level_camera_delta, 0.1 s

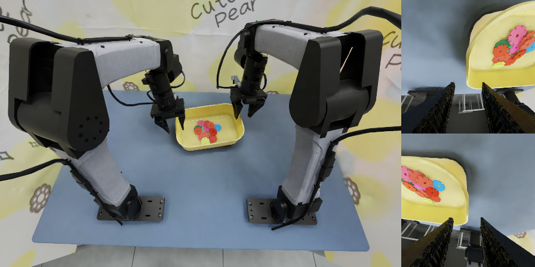R 144 471 311, -4 93 -38, 98 11 15, 49. L -94 473 260, 15 91 -38, 98 -9 16, 50. Camera 561, -1 89 45, 100 1 0

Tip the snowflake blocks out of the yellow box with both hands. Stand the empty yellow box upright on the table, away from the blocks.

R499534490485498497479 L501533502488502498478
